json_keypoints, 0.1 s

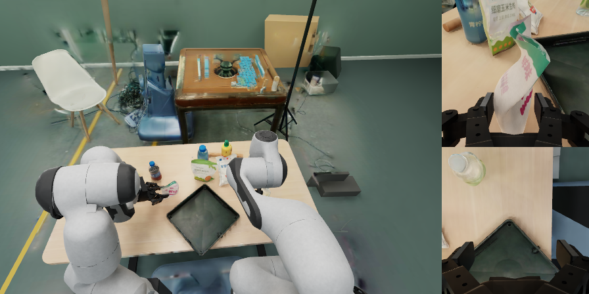R 324 -246 309, -2 -2 -100, -100 -4 2, 85. L 449 185 96, 38 -75 -53, -89 -46 1, 42. Camera -125 -68 1100, 66 -5 -75, -4 -100 3
{"right": {"points": [327.2, -243.7, 428.7, 376.8, -243.8, 307.5, 272.0, -248.2, 310.1]}, "left": {"points": [402.8, 275.3, 159.7, 421.3, 170.6, 96.0, 476.3, 198.9, 95.5]}}

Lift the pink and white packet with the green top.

{"left": {"points": [409.3, 282.0, 147.1, 446.8, 184.2, 87.4, 466.4, 194.0, 87.6]}}
